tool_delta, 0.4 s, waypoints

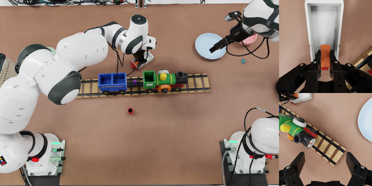R 373 792 541, -45 89 -1, 76 39 53, 83. L -17 997 592, -2 100 -3, 62 -1 -79, 20. Camera 1035, -1 93 36, 100 1 0

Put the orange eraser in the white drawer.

R500500500500500500501 L507498508500501500480
